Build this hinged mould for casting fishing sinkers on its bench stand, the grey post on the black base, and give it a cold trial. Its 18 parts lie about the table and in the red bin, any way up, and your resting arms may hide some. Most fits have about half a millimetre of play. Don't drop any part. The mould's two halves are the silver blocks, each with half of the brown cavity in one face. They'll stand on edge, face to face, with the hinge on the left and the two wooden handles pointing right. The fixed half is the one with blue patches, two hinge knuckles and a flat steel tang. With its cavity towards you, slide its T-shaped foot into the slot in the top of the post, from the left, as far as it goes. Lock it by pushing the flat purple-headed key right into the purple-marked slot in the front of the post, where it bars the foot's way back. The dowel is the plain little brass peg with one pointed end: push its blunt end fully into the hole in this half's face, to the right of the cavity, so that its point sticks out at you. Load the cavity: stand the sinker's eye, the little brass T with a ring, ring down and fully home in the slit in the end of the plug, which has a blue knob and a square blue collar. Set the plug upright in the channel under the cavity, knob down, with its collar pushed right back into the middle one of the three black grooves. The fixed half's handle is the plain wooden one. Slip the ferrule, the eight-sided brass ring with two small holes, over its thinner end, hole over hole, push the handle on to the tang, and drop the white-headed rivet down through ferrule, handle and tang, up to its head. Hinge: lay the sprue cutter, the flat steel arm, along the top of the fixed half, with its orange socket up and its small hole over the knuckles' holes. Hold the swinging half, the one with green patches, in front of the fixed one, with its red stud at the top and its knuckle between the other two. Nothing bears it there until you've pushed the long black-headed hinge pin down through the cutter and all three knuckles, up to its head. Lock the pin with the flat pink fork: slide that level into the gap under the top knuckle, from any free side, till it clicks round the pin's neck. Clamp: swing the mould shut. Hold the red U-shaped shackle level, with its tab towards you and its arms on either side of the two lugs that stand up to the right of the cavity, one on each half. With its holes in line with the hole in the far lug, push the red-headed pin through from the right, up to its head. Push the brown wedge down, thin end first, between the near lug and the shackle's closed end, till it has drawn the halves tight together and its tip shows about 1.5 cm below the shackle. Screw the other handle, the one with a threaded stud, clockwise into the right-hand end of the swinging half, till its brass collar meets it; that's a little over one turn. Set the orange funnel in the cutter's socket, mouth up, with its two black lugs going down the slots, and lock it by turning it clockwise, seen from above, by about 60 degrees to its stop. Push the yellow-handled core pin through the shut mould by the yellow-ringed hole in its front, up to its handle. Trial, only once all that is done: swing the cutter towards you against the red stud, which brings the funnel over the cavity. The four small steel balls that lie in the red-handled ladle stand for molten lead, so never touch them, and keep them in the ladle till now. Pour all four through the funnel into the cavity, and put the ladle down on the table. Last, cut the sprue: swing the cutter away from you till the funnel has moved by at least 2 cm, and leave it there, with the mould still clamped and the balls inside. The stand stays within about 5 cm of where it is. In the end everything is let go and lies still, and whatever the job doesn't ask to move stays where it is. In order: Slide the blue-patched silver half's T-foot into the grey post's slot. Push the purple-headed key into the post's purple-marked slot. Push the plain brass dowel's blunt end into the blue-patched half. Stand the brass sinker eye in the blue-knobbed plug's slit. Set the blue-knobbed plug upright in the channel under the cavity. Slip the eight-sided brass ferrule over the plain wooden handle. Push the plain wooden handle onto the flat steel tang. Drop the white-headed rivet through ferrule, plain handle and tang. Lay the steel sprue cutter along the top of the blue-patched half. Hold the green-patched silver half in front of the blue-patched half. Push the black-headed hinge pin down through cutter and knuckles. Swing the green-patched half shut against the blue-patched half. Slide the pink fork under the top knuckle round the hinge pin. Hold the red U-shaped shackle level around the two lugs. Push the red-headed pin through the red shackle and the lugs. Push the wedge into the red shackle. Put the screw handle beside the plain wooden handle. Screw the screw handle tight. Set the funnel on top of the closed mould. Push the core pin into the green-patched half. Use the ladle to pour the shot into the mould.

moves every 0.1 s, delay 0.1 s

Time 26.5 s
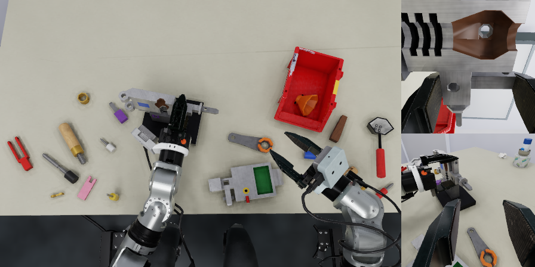C575 R530661291427511568568500573041e561670219 L486676317518500598500400500061e458689232

L506500500
L506500500
L507501500
L508500499
L510500499
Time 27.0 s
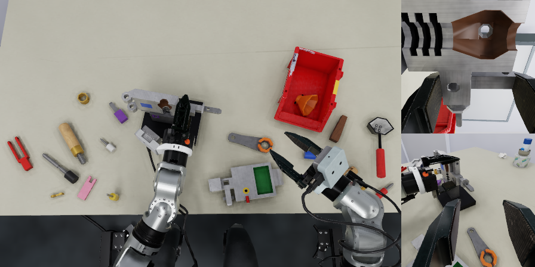C575 R530661291427511568568500573041e561670219 L488676316517500599500400500061e460689232

L507501500
L506501500
L507501500
Re500500500 L505501500e501499503
L506501500
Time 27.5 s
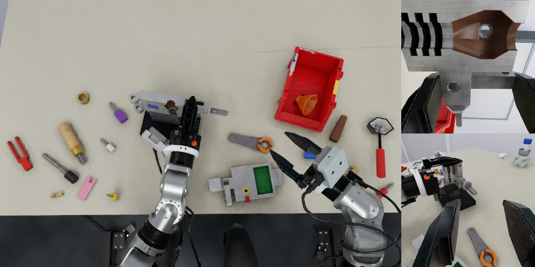C575 R530661291427511568568500573041e561670219 L491676316517500598500400500061e462688232

L506501500
Re500500500 L504500500e500499503
L505501500
Re500500500 L504501500e498499504
L505500500
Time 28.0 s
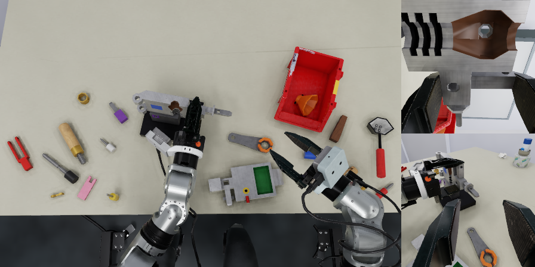C575 R530661291427511568568500573041e561670219 L493676316517500599501400500061e462688233

L506501500
Re500500500 L504500500e500499503
L505501500
L507501500
Re500500500 L505501500e501499504
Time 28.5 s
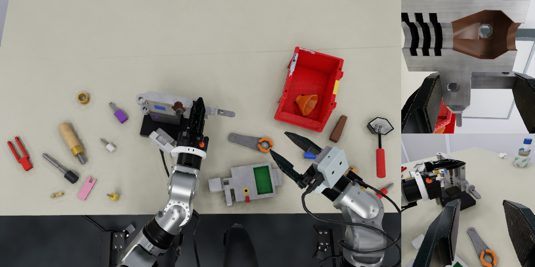C575 R530661291427511568568500573041e561670219 L495676315517500599500400500061e462688234

L505501500
L503501500
L503500501
Re500500500 L503500501e500499503
L504500500
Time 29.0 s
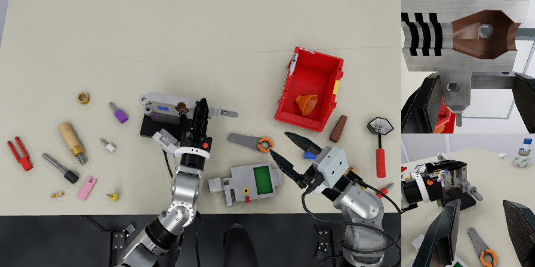C575 R530661291427511568568500573041e561670219 L497676315517500598500400500061e463688235

L503501500
L504500500
Re500500500 L504500500e500499504
L505500500
L505501500
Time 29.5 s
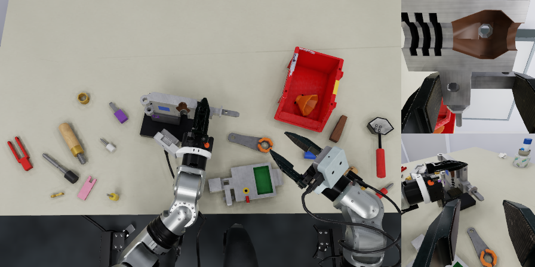C575 R530661291427511568568500573041e561670219 L497676315516500599500400500061e463687235

L505500500
L505500500
L505500499
L505500499
L504500499
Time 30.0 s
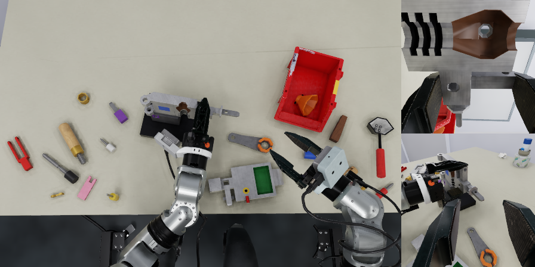C575 R530661291427511568568500573041e561670219 L497676315516500599501400500061e463687236

L500500500500500500490
hold
hold
hold
L500500500
L498500500
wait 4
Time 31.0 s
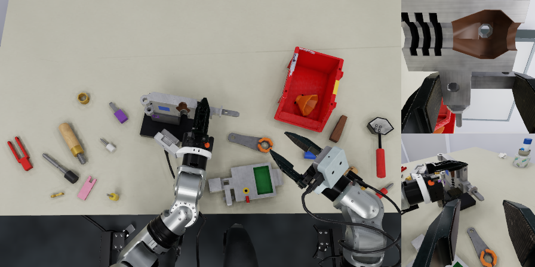C575 R530661291427511568568500573041e561670219 L497676315516500599500400500061e462687236

hold
hold
L499500501500499500514
L499500501500499500512
L498501501500499500508
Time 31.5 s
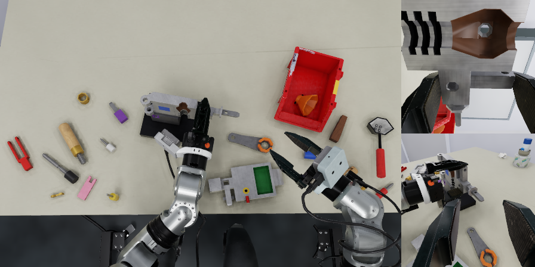C575 R530661291427511568568500573041e561670219 L498676315517500599501400500067e462687236

L497501501
L497501501
L498502501
L498502501
L499501500
hold
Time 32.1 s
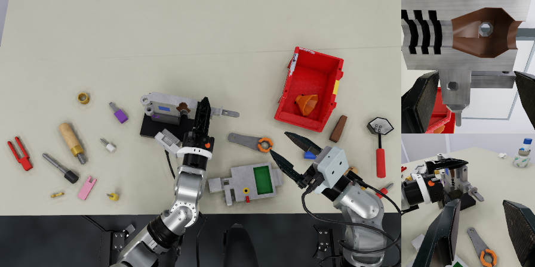C575 R530661291427511568568500573041e561670219 L498676315517500599501400500072e462687236

hold
L499501493
L497501485
L496501479
L497498478
L496494477500502506500
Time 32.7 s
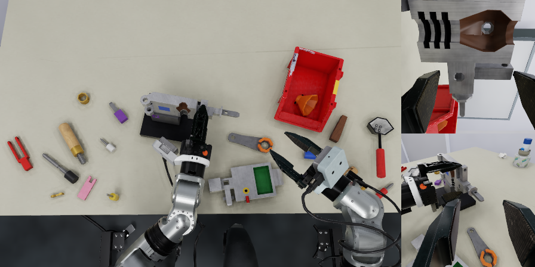C575 R530661291427511568568500573041e561670219 L496677310516501599501400501072e460688233

L495491476498505511500
L494490486497506516500
L493490496496506518500
L489496501495504521500
L483501500494502521500
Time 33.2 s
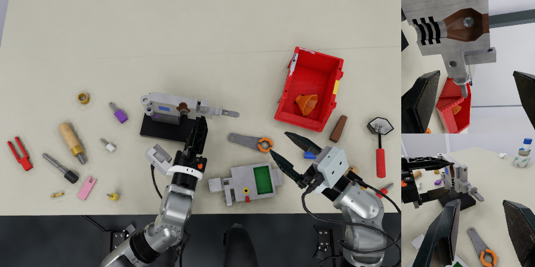C575 R530661291427511568568500573041e561670219 L494674304523508597522402503072e452688232

L480508497493500521500
L478511494493499521500
L475515492492498521500
L473516490492497520500
L471518488492496520500
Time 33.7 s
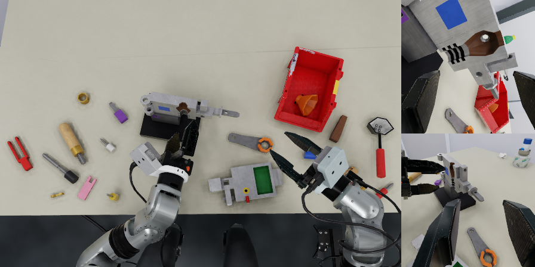C575 R530661291427511568568500573041e561670219 L486678302519524595552415511072e443685235

L469519487492496520500
L469518488492495521500
L469517489492495521500e486495490
L468516492492494521500
L466516494492493521500
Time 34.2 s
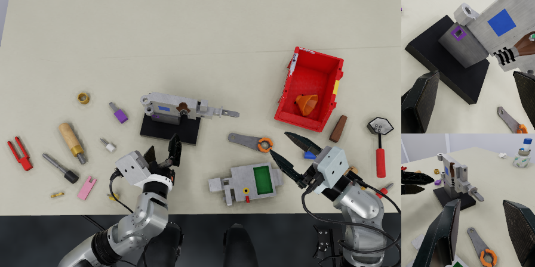C575 R530661291427511568568500573041e561670219 L474687297505539592574437523072e435682232

L466514498493493521500
L466514500493492521500
L465515506492491521500
L465514511493490521500
L470514518492491519500e506500513
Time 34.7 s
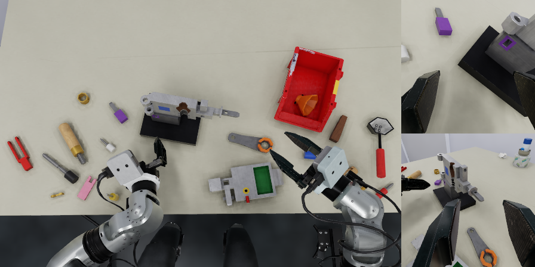C575 R530661291427511568568500573041e561670219 L461693297484546587587465534072e431680233

L475513520493491516500e510502514
L479509520494492513500
L482505514496494510500
L486504512496495508500
L489504511496495506500
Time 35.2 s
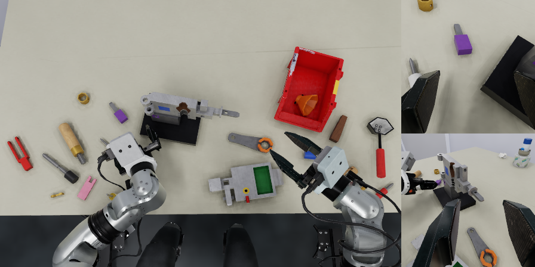C575 R530661291427511568568500573041e561670219 L455697304469547582589485542072e434679239

L491504511496495506500
L491505508496496505500e509503506
L492504507496497505500e509503504
L490501509497496505500
L489500509498496505500
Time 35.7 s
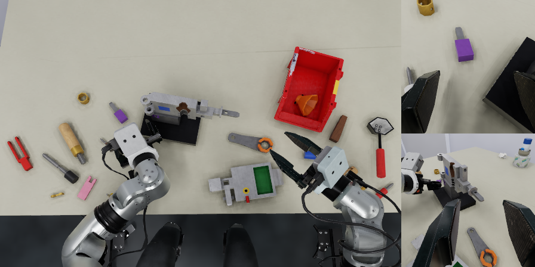C575 R530661291427511568568500573041e561670219 L454699308463549579589494546072e438680242

L491500508498497504500
L492500504499497502500
L494499502
L495499501
L495499501
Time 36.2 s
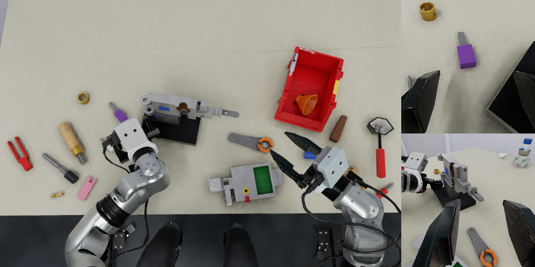C575 R530661291427511568568500573041e561670219 L452699311459549577588500547072e439679244

L495498501
L496499501
L498499501
hold
hold
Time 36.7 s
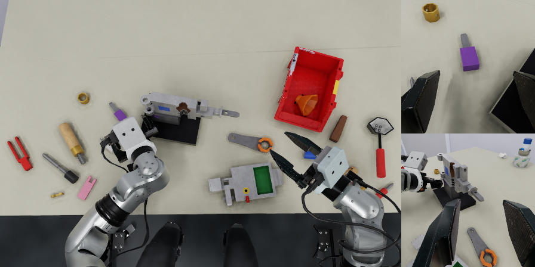C575 R530661291427511568568500573041e561670219 L451699311457549576587500549072e439679244

hold
L496505504497502498465
L492510507494503497465
L491513508492503496478
L492512506493502496495
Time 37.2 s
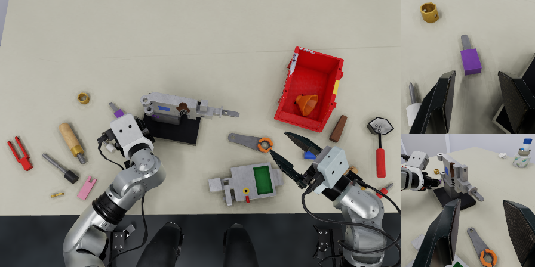C575 R530661291427511568568500573041e561670219 L450700313460552575588501547040e438678245

L494510504495502497500
L495508504497501498500
L496506505
L496505506
L496506506
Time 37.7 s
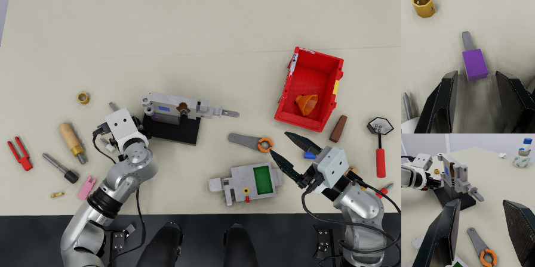C575 R530661291427511568568500573041e561670219 L447704315463557573589501545037e438677246

L497505506
L498503504
L499500502
hold
hold
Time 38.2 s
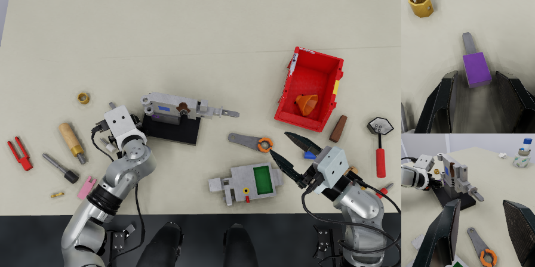C575 R530661291427511568568500573041e561670219 L446706316463558573589501545037e438676247

hold
L500499501500500500471
L500499501500500500471
L500500500500500500483
L500501499500500500489
L500501499500500500489
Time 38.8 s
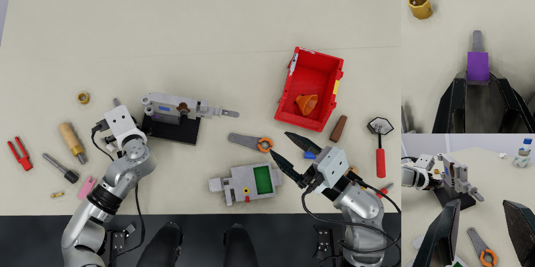C575 R530661291427511568568500573041e560670219 L447705317463558573589500545020e438676247

L500501499500500500489
hold
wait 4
R491498502498496503481 L502485498501501500490
R483496504496492505481 L505470497502502500490
R476495505493489507489 L508460495502503499490
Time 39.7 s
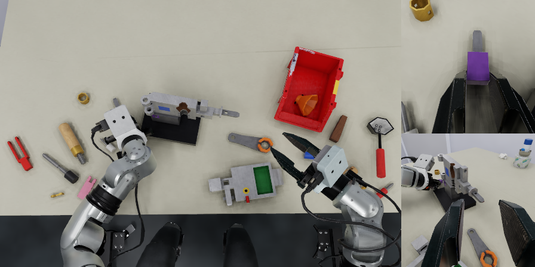C575 R530661291427511567568500574034e560670220 L447704317463557573589500545020e438676247

R482498503494491505500 L507470497502502498490
R482498502493491504500 L508470499504505498490
R479496502493490505500 L510466501507507499490
R474493502492488505500 L512457503509510500490
R482497501493491504500 L510470503507507499490
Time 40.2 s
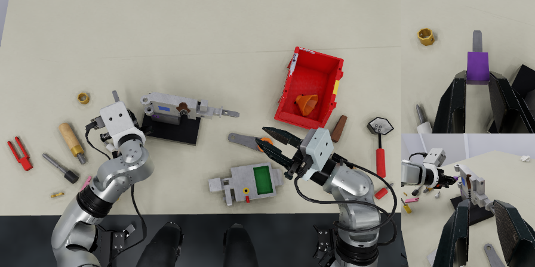C575 R521658293418509556557510582023e560668228 L449690315468553578592498540020e435673248

R481497500492490504500 L501470500508505501490
R478495501492488505500 L494466498511503502490
R476492501492488506500 L492464497512503502490e491496495
R476494501491488506500 L483472494511498502490e492500490
R475494500490487506500 L471478492510493504490
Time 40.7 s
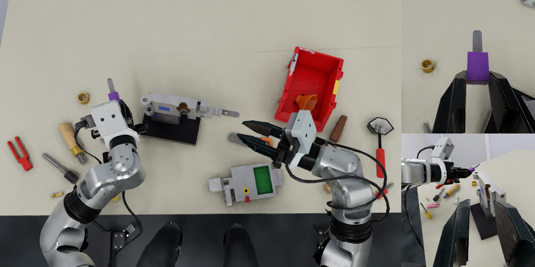C575 R511655295409508540541523588023e557665238 L449675315474539588595494531020e430670247

R475493500491487506500 L464479491511489505490
R474493501490487506500 L463479490512488505490
R473492501491486506500 L463479488512488505490
R474492501491487505500 L464480488511489506490
R473492502491486504500 L466478486512489507490
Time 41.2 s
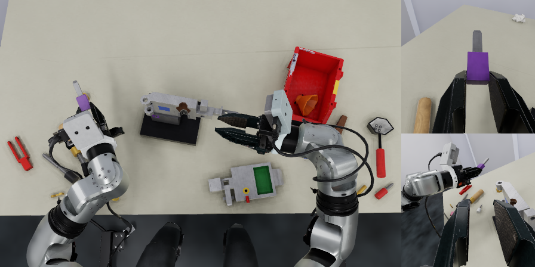C575 R502651296403503524523536590023e552661247 L436668311460526588591495542020e425670241

R470490503491486503500 L466476484512489508490
R472491503492487502500 L470477485511490507490
R484496501494493500500 L472473484513492509490e495502483
R494499500497497499500 L474471482514492511490e496503480
R497498498 L478474484512493510490
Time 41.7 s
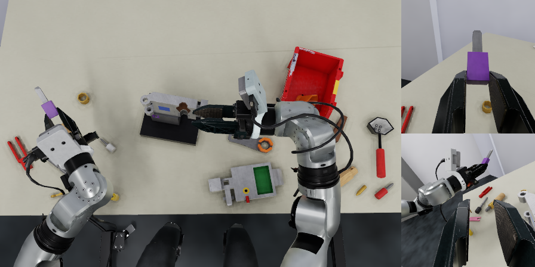C575 R491648298400500507506547588023e545655256 L422660304446505584584497554020e421668232

R497496498 L485469483513497512490
R497496498 L489465481515499514490
R497495498 L498462481516504516490
R498496498 L508461484517507516490
R498498499 L519468487514512514490
